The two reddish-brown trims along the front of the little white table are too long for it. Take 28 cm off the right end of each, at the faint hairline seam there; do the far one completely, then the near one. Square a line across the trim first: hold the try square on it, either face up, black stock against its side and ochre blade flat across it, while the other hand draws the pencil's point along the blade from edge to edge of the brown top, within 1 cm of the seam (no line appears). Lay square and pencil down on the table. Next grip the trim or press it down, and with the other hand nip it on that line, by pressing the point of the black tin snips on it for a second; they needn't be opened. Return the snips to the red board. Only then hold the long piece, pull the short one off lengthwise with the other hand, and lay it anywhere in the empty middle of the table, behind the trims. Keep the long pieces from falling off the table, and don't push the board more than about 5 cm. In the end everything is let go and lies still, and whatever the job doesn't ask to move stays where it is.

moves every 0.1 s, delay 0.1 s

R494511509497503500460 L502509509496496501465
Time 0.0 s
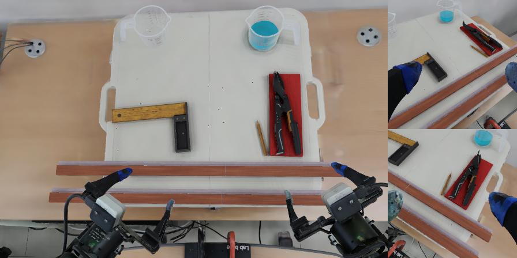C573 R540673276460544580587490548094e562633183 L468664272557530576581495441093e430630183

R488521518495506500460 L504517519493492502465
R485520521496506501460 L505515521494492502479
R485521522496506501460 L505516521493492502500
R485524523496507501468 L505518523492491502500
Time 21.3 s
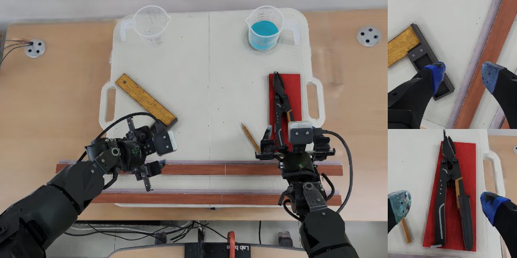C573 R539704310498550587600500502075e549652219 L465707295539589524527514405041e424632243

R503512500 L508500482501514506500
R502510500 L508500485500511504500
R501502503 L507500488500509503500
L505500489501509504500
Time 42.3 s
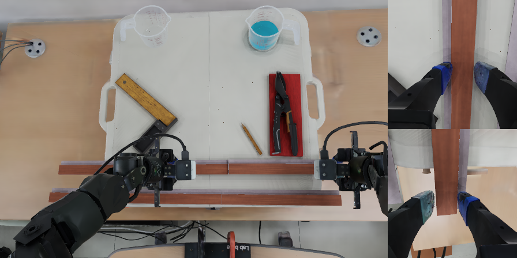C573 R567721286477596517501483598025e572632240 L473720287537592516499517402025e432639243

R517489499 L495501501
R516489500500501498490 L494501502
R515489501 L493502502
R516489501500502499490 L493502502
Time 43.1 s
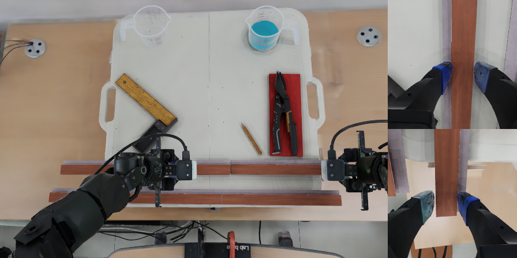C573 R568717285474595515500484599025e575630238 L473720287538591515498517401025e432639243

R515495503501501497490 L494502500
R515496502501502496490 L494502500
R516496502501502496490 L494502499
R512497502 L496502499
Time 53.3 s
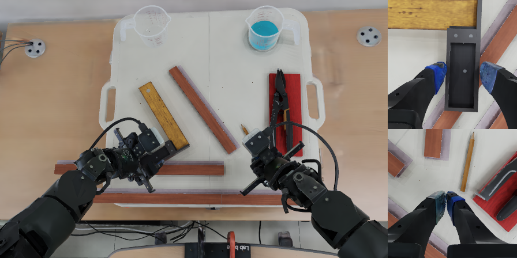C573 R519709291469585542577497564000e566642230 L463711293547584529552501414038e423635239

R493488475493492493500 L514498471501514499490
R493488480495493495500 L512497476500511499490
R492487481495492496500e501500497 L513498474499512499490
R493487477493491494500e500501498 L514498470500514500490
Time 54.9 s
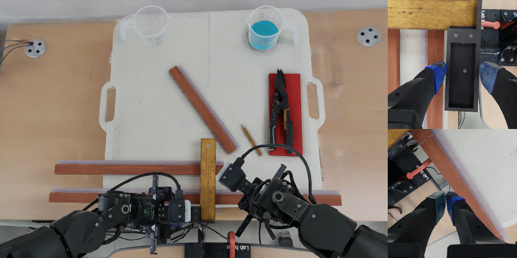C573 R515704267485598510559500581000e566642231 L477710259553585500499500400038e418634231

R495498502 L503504502
R496498502 L503506502
R495498502 L502506501
R496498502 L502502501
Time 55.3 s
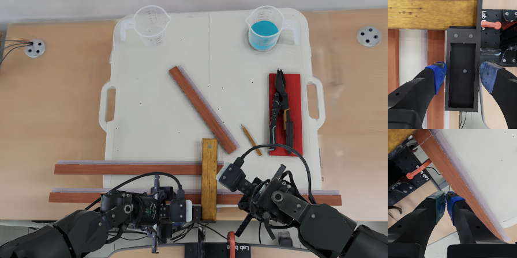C573 R515704267485598511559500581000e566642231 L477712260553585500499501400038e419634231

R496498501 L503500500
R498498501 L503499500
L503499500
L503499500
L503498500
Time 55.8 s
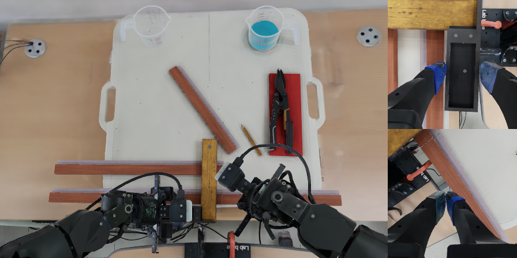C573 R515704267484598511559500581000e566642231 L478713260554584500499500400038e420635231

L502499500
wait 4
R502501512504504504516
R503503523509509508516
R509506527510511508511
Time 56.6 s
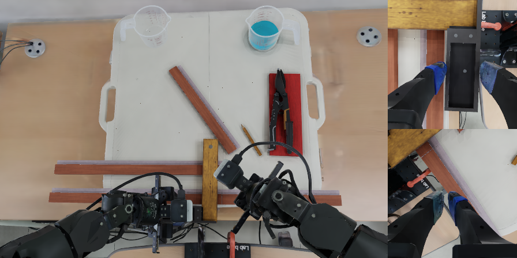C573 R513702271478596517560499580009e566642230 L478713260554584500499500400038e420635231

R513509524509511508500
R512509524509511508500
R513509523508512507500
R512509523508512508500
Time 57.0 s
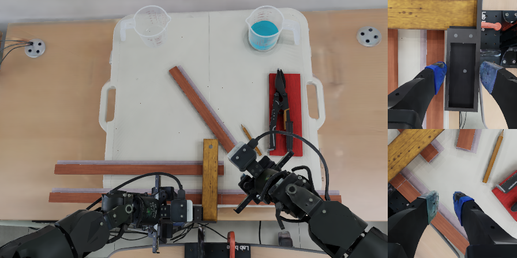C573 R514704283468588536571497570015e567642228 L478713260554584500499500400038e420635231

R510509524509511508500
R508509524509511509500
R507509522508511509500
R507508512504507505500
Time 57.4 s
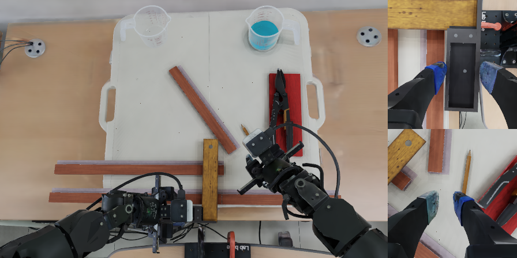C573 R517705295464576554581497559015e565643227 L478713260554584500499500400038e420635231

R505508508503506504500
R504506510504506505500
R504507510503506504500
R504507508502505503500
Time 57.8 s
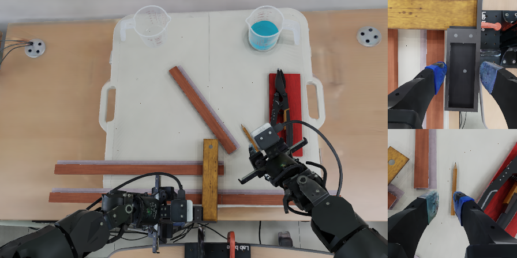C573 R519706301463569562585498552015e563645227 L478713260554584500499500400038e420635231

R502505504501503502500
R502506501
R502508501
R502509502
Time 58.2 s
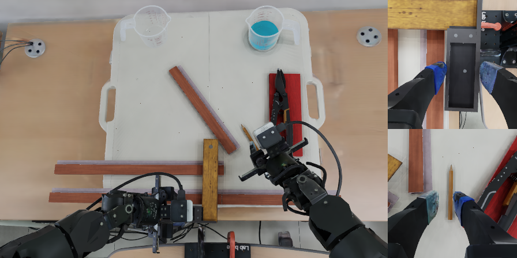C573 R519708302464567565587500549015e561646227 L478713260554584500499500400038e420635231

R501509503
R501508503
R501505501
R500503500
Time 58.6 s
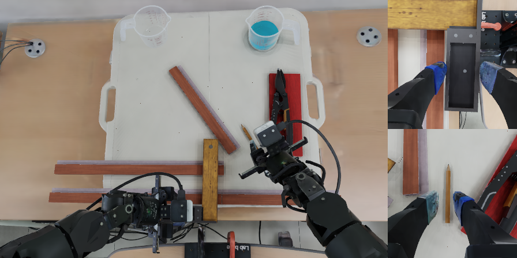C573 R520710303464567565588500548015e559647229 L478713260554584500499500400038e420635231

R500503499
R500503499
R501503498
R500502499
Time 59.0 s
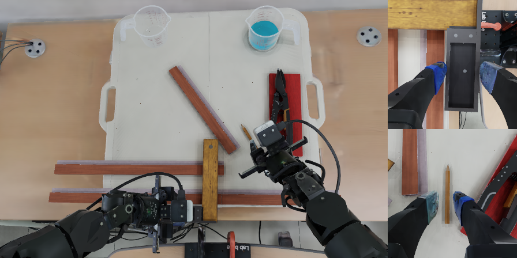C573 R520711304464567565588500548015e559647229 L478713260554584500499500400038e420635231

hold
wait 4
R498509503501500498500
R496518505502499496500
R494520506503499495500
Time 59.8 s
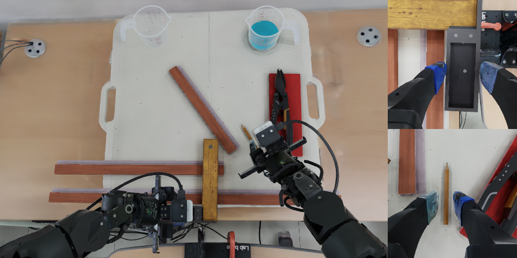C573 R520713304465567565587498549015e557647230 L478713260554584500499500400038e420635231

R494517507503500495500
R497513505502501497500
R499510502
R502508501
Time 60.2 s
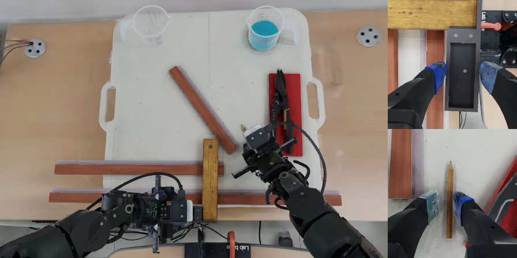C573 R517720306468567567587492549015e550649234 L478713260554584500499500400038e420635231

R501505501
R500501501500500500485
R500500500500500500485
R500500500500499500494
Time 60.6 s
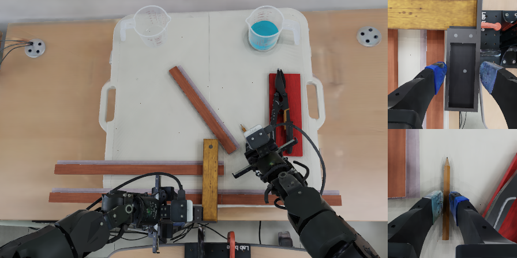C573 R518721306469567568587491548006e549649235 L478713260554584500499500400038e420635231

R500500500500499500495
R500500500500500500495
R500487496497498498495
R499474493494496496495
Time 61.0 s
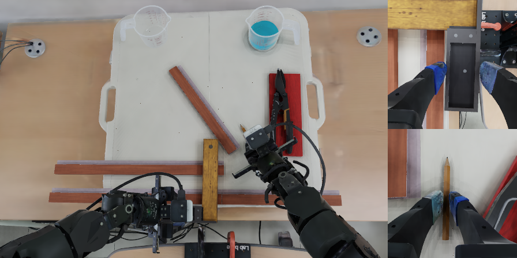C573 R517721306469568566586491550006e550648235 L478713260554584500499500400038e420635231

R498468487492493495495
R498472479489491493495
R496480471488490492495
R494486465488490491495
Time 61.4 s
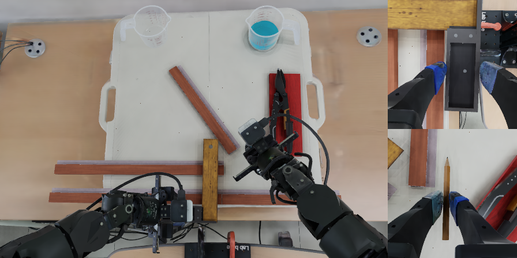C573 R517710300470579553580491559006e559646232 L478713260554584500499500400038e420635231

R496494477493494495495
R496495476493494496495
R497495467489492492495
R495495476492494495495
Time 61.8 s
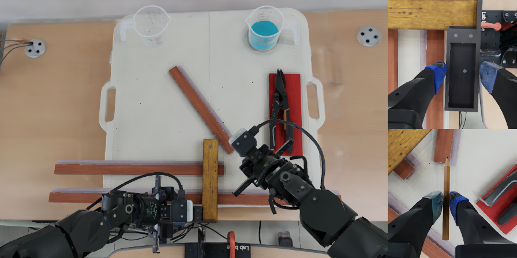C573 R515707289473588538572492568006e563644231 L478713260554584500499500400038e420635231

R494495477492494496495e500502496
R498495472490493493495e499502496
R495494477493494496495
R493495480494495497495
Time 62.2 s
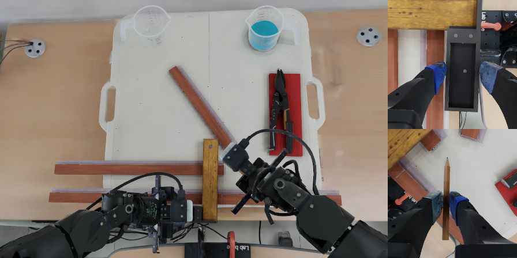C573 R514705279479595525566495575006e563644231 L478713260554584500499500400038e420635231

R494497480493495497495
R493496482494495498495
R495496486496496498495
R496497488497497498495
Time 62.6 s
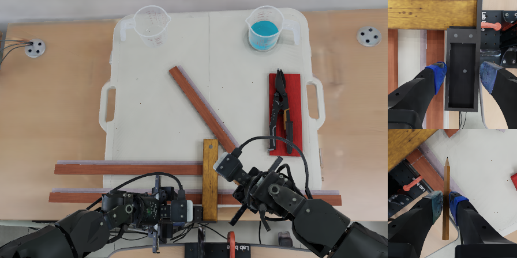C573 R513704272482597515561499579006e563644231 L478713260554584500499500400038e420635231

R496498490497497499495
R497501495
R498504499
R498507500
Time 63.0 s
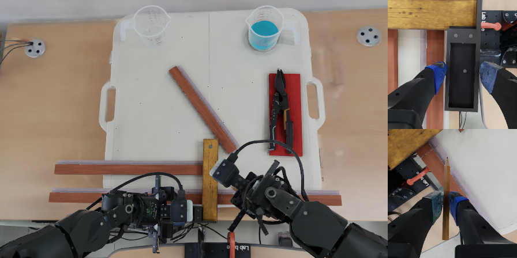C573 R512704270483598512559500581006e562644231 L478713260554584500499500400038e420635231

R499507501
R499504500
hold
hold
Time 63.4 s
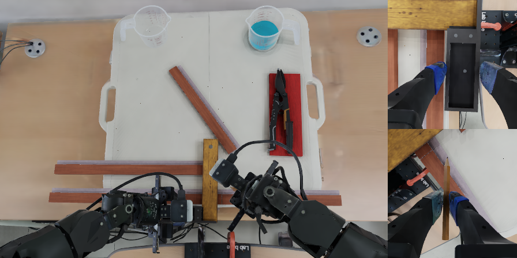C573 R512706270483598511559501581006e562645231 L478713260554584500499500400038e420635231

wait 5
L503503500
L507507499499500498490
L505507500
L500507500
